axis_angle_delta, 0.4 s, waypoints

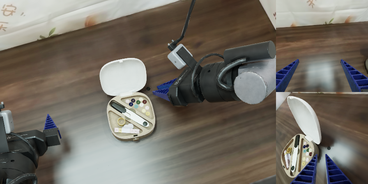R 440 -110 54, 43 63 -65, 56 -75 -36, 21. L 439 218 115, 81 -13 -57, -14 -99 2, 103. Camera 153 38 881, 34 -11 -94, -31 -95 0

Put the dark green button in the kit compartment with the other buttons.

right position: 1.6 0.1 -2.5; rotation: -0.57 -0.37 0.73 27.0; gripper: 2.1
